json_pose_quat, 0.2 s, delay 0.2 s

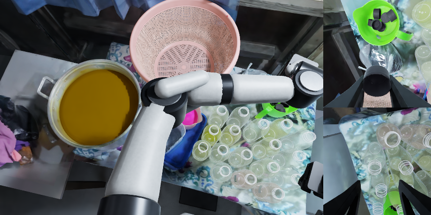R 179 -228 274, -7 4 -100, 24 97 2, 48. L 468 -159 256, 24 -9 -97, -91 34 -26, 32. Camera 122 84 919, 28 16 -95, 21 -97 -10
{"right": {"position": [0.179, -0.228, 0.274], "rotation": [0.035, -0.122, -0.992, -0.014], "gripper": 0.048}, "left": {"position": [0.468, -0.159, 0.256], "rotation": [0.074, -0.566, 0.814, -0.107], "gripper": 0.032}}

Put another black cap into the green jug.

{"right": {"position": [0.179, -0.227, 0.274], "gripper": 0.049}, "left": {"position": [0.483, -0.191, 0.149], "rotation": [0.074, -0.571, 0.811, -0.107], "gripper": 0.027}}
